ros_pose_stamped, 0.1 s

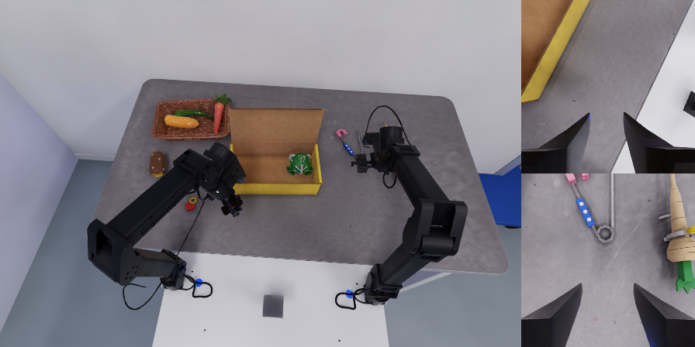R 402 -315 101, 44 -6 -89, 7 -99 10, 56. L 199 126 152, 0 -42 -91, -86 -47 21, 35. Camera -160 45 957, 50 2 -86, 7 -100 2
right_pose: {position: {x: 0.4018, y: -0.3147, z: 0.1011}, orientation: {x: 0.972, y: 0.044, z: 0.227, w: 0.041}}
right_gripper: {position: 0.0557}
left_pose: {position: {x: 0.1988, y: 0.1263, z: 0.1524}, orientation: {x: 0.850, y: -0.481, z: 0.106, w: 0.186}}
left_gripper: {position: 0.0350}

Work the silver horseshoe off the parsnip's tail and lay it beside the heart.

right_pose: {position: {x: 0.4022, y: -0.3376, z: 0.0951}, orientation: {x: 0.970, y: 0.050, z: 0.236, w: 0.018}}
right_gripper: {position: 0.0550}
left_pose: {position: {x: 0.1988, y: 0.1155, z: 0.1544}, orientation: {x: 0.821, y: -0.523, z: 0.124, w: 0.191}}
left_gripper: {position: 0.0365}
